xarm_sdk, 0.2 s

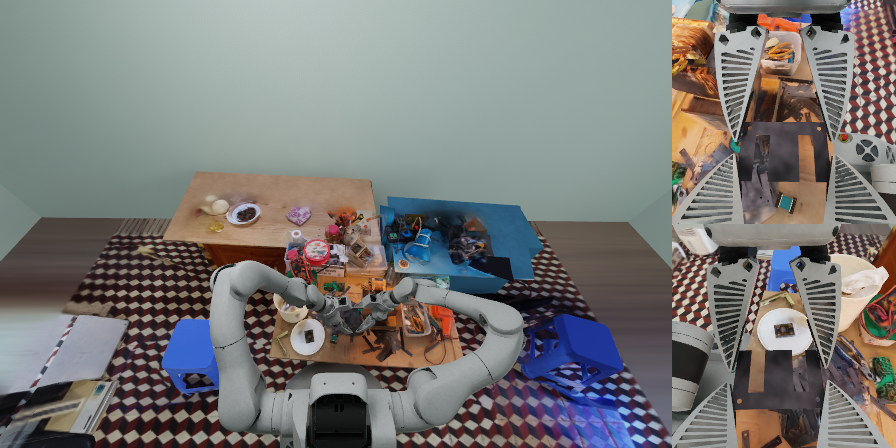R 382 -104 258, -5 57 -82, 100 8 0, 100. L 378 -62 259, 6 -49 -87, -100 -10 -1, 99. Camera -69 18 1460, 65 -2 -76, -1 -100 2
right.set_servo_cartesian([381.7, -103.7, 258.0, -179.9, -35.0, 94.5])
right.set_gripper_position(705)
left.set_servo_cartesian([377.7, -61.7, 258.9, -179.1, -29.9, -84.9])
left.set_gripper_position(704)

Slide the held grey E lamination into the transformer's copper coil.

right.set_servo_cartesian([381.7, -103.7, 258.0, -179.8, -34.9, 94.3])
right.set_gripper_position(679)
left.set_servo_cartesian([377.6, -62.7, 258.9, -179.1, -29.9, -85.0])
left.set_gripper_position(810)
